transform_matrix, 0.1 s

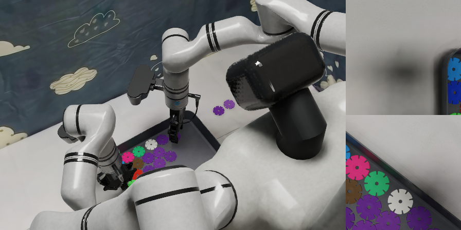R 339 -22 25, 0 -1 -100, 64 -77 1, 40. L 284 176 30, 1 -14 -99, -2 -99 14, 3. Camera -178 343 1019, 47 -32 -82, -56 -83 0
right matrix: 0.771 0.637 -0.004 0.339 0.637 -0.771 -0.012 -0.022 -0.011 0.007 -1.000 0.025; gripper: 0.040
left matrix: 1.000 -0.020 0.005 0.284 -0.019 -0.990 -0.142 0.176 0.008 0.141 -0.990 0.030; gripper: 0.003

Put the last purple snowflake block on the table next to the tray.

right matrix: 0.770 0.639 -0.005 0.341 0.639 -0.770 -0.008 -0.017 -0.009 0.003 -1.000 0.019
left matrix: 1.000 -0.020 0.005 0.284 -0.019 -0.990 -0.142 0.176 0.008 0.142 -0.990 0.030; gripper: 0.000
